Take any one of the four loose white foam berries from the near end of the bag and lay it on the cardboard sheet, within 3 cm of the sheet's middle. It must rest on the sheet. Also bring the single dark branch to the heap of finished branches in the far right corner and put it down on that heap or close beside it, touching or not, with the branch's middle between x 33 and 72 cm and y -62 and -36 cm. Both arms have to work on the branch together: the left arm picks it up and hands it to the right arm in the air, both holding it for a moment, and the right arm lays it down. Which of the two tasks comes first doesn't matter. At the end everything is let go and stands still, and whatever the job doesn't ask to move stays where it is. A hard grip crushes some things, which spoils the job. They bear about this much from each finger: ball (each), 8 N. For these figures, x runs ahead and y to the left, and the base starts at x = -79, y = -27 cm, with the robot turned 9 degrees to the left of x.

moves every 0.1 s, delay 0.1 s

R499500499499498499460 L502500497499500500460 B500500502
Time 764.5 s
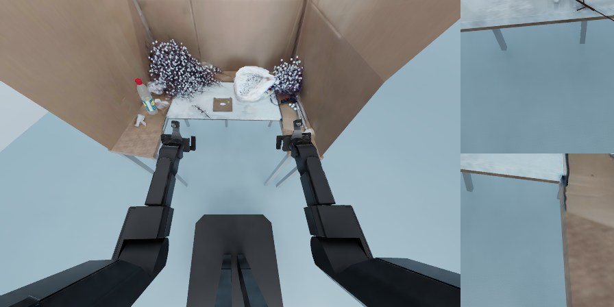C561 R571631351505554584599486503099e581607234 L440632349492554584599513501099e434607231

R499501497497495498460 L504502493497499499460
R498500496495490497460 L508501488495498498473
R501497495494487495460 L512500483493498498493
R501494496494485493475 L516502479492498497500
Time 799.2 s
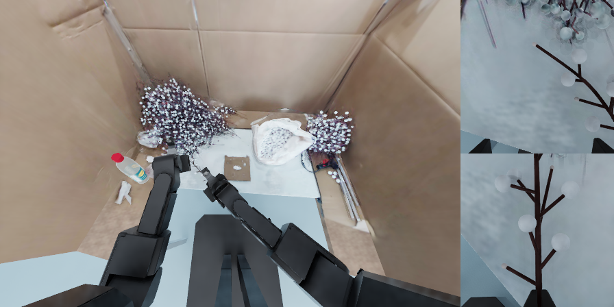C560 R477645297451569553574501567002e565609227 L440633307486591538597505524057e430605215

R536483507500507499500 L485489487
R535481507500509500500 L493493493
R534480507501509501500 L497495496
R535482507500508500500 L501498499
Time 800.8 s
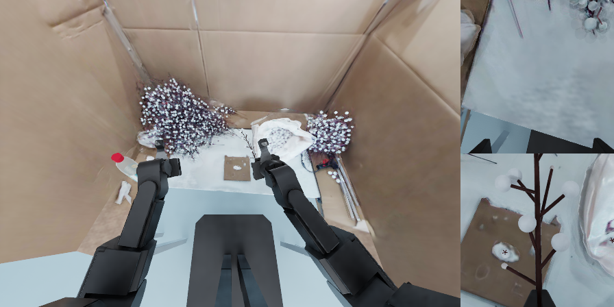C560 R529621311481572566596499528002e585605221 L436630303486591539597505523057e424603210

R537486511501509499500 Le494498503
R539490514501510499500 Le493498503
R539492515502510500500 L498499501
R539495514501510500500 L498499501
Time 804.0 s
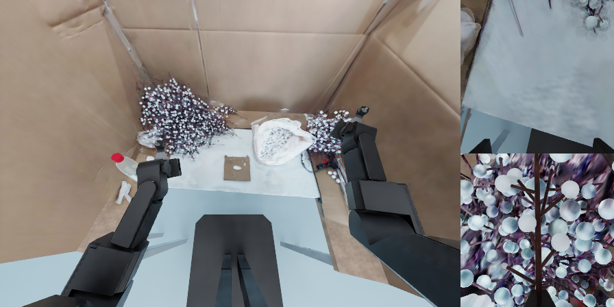C560 R629624348535575557586499449002e604593244 L435630303486591539597505523057e416600213

R514502501499501500500 Le493497504
R512501500 Le492496504
R513500500
R513500501
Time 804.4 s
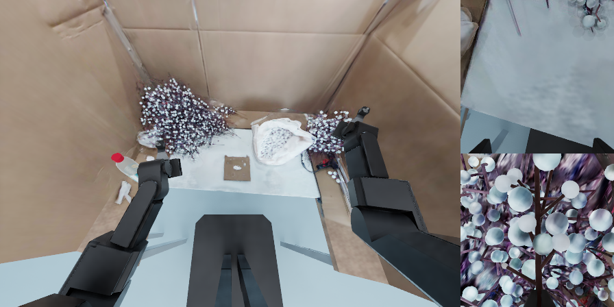C560 R631625349534576556586499449002e605592246 L436630303486591539597505523057e415599214

R514500501
R512500500
R509500499
R507499499 Le494497503
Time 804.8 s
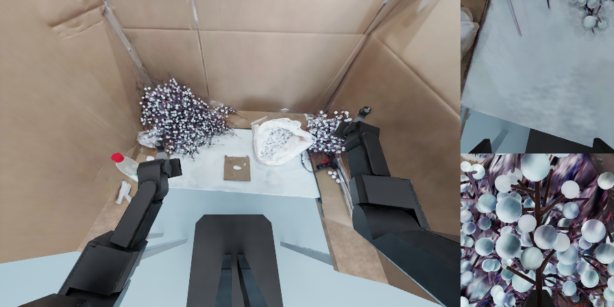C560 R633626350535576556586499449002e605591246 L436630303486591539597505524057e415599214

R506498499 Le494497503
R506497499
R506497499
R506497499
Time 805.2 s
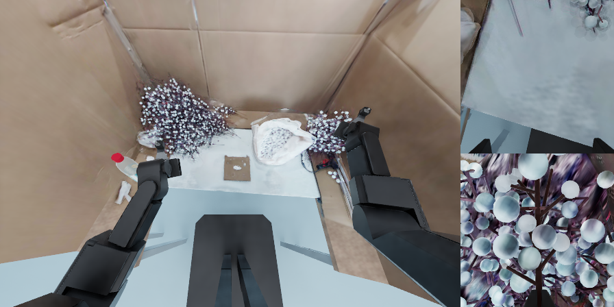C560 R634626350535576556586499448002e606591246 L436630303486591539597505523057e414598214

R505498499
R503499500
hold
hold
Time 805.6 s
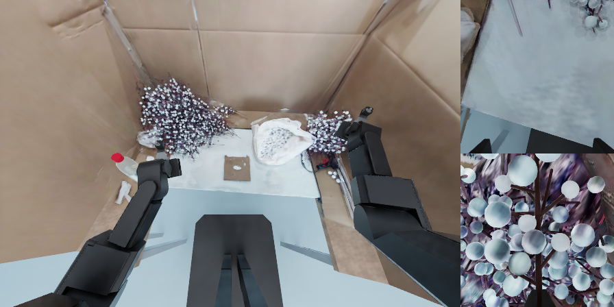C560 R635625349535575556585498448002e606591246 L436630303486591539597505524057e414598214

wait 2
R502502501
R504504501
R509509502
R512512503
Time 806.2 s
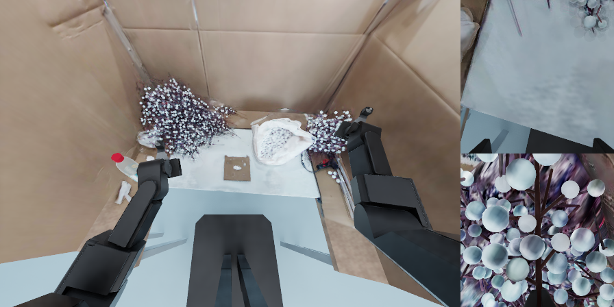C560 R636626350535575557586499449002e606591247 L436630303486591539597505523057e414598214

R511515501
R509516500498501500500
R505516498
R503515498
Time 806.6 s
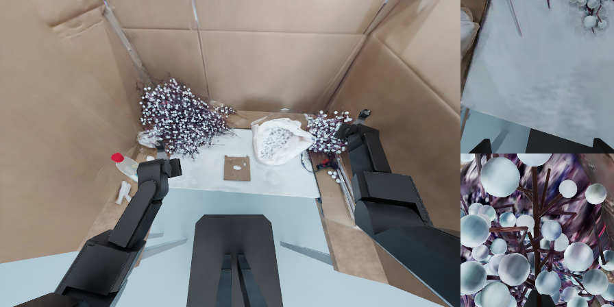C560 R639631352535575556586498449002e607590249 L436630303486591539597505524057e414598214

R501512498
R499511498
R498507499
R497506499
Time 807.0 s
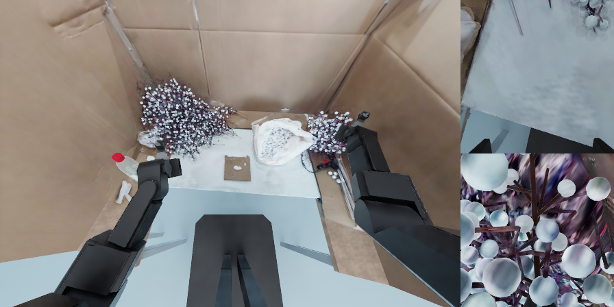C560 R640633351535575556586498449002e607590249 L436630303486591539597505523057e414598214

R497505499
R497505499
R498504499499500500522
R498503499499500500522
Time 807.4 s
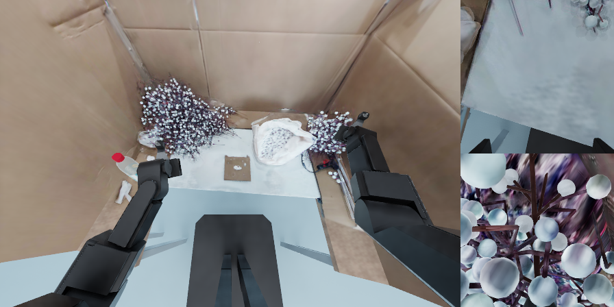C560 R641634351536575555585498448009e607590249 L436630303486591539597505523057e414598214

R498501500500499500514
R498499501
hold
hold
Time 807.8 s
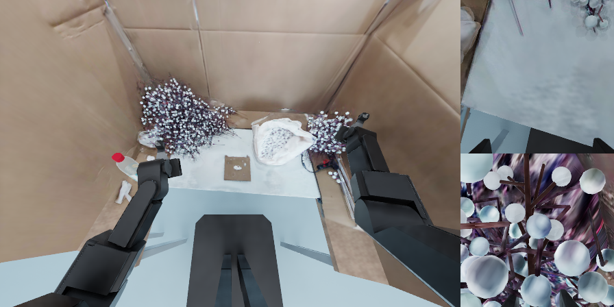C560 R641634351536576555585498448023e607590249 L436630303486591539597505523057e414598214

hold
R498497499
R497494497
R495489494
